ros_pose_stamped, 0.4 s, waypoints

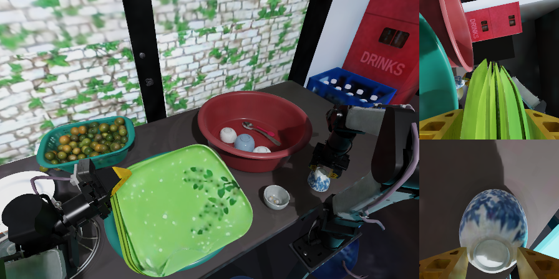R 157 -451 68, 5 -8 -100, -89 -46 -1, 38. L 283 128 238, 21 -98 6, -17 2 99, 47. Camera -87 117 651, 65 -36 -67, -48 -88 0
right_pose: {position: {x: 0.1572, y: -0.4509, z: 0.0684}, orientation: {x: 0.852, y: -0.521, z: 0.043, w: 0.021}}
right_gripper: {position: 0.0381}
left_pose: {position: {x: 0.2829, y: 0.1284, z: 0.2375}, orientation: {x: 0.687, y: 0.018, z: 0.138, w: 0.713}}
left_gripper: {position: 0.0465}

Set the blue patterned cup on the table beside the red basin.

right_pose: {position: {x: 0.1555, y: -0.4514, z: 0.0666}, orientation: {x: 0.852, y: -0.521, z: 0.038, w: 0.024}}
right_gripper: {position: 0.0000}
left_pose: {position: {x: 0.2824, y: 0.1286, z: 0.2368}, orientation: {x: 0.687, y: 0.021, z: 0.138, w: 0.713}}
left_gripper: {position: 0.0020}
